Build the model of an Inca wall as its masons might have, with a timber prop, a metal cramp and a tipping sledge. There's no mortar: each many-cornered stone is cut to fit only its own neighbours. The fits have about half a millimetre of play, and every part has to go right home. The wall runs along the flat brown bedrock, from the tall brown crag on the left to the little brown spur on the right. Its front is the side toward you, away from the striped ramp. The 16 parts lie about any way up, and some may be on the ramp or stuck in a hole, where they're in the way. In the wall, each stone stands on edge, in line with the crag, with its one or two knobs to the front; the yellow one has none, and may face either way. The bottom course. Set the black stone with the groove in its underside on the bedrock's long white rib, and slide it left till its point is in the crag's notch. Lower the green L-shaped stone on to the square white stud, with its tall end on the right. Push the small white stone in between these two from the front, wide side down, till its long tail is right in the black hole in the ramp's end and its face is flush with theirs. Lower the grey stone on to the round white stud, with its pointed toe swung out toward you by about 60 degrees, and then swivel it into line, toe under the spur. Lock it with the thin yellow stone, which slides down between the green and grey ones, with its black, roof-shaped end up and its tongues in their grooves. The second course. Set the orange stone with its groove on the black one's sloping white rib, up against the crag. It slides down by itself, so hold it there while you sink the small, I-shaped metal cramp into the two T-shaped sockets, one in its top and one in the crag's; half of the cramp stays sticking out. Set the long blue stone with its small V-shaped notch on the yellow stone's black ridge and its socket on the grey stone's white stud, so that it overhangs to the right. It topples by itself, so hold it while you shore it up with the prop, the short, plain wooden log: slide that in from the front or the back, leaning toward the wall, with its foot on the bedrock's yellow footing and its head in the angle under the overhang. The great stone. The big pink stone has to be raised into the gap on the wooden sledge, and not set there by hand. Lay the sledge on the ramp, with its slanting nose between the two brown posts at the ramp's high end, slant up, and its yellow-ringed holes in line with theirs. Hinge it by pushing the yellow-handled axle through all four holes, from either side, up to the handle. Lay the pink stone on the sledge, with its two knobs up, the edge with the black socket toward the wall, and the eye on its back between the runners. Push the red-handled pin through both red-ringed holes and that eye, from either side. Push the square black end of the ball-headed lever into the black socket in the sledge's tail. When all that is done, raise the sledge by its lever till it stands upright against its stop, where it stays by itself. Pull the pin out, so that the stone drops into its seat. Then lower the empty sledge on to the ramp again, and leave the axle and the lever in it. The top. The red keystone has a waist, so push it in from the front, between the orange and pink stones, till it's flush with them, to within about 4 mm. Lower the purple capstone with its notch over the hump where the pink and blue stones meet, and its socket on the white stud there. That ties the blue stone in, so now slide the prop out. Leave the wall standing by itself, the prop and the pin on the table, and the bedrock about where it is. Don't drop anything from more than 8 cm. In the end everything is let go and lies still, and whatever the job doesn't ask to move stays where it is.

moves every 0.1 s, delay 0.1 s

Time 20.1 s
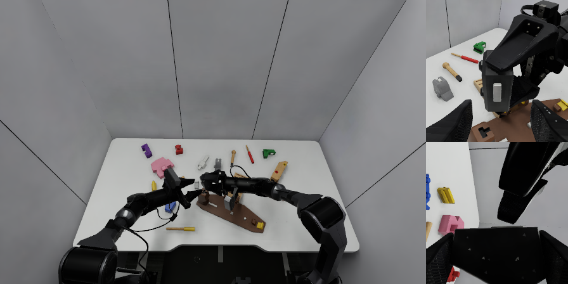C550 R495690358403516519484401503068 L491689353583533546552488415049

L512505511
L508503508
L506503507
L506503506
